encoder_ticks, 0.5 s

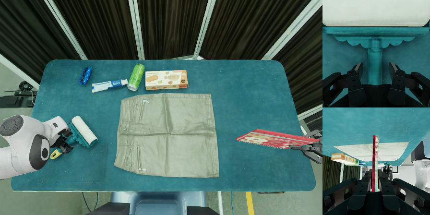R joints -45 32 -12 -103 42 76 -20, 383 -530 176, 12 90 -42, -99 14 0, 9. L joints 57 12 -25 -152 16 162 16, 367 447 34, 0 0 -100, -70 -72 0, 48. Camera 250 -5 867, 36 1 -93, 4 -100 0
1532,2411,1906,877,2524,2913,1825,9,2692,2180,1762,314,2234,3896,2227,48

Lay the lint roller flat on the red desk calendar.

1532,2411,1906,877,2524,2913,1825,0,2679,2190,1769,320,2235,3897,2222,48
